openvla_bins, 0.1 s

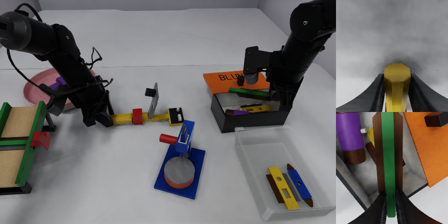R 260 -43 556, 10 48 87, 24 -86 45, 10. L -154 16 588, 31 68 67, -11 -67 73, 25. Camera 427, 0 -74 -67

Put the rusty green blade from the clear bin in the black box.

127 130 130 128 130 128 0 128 128 128 128 128 128 0
